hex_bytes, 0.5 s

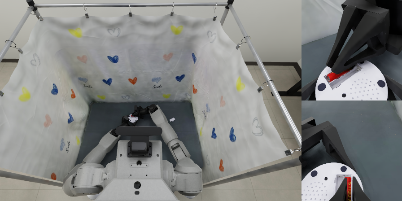R -135 1335 656, -87 49 -2, -2 1 100, 7. L -135 1355 628, 61 25 75, 78 -2 -62, 85. Camera 1385, 1 86 52, 100 -2 0

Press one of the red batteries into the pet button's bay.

91783C5B57F6800802ED17EB803807800809802809
